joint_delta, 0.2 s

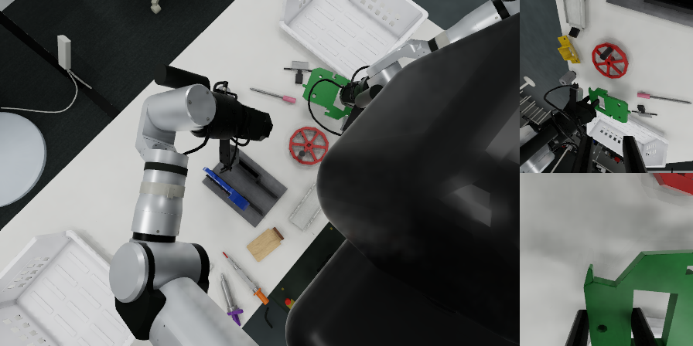R joints -31 -80 70 -111 -26 48 -126, 208 -395 69, 16 -15 -97, 93 36 10, 42. L joints -79 23 -50 -68 91 77 -68, 332 -104 260, -33 -53 -78, 88 13 -46, 29. Camera 170 86 932, 13 -14 -98, -75 -66 0

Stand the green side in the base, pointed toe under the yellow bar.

R514520514497623513519458
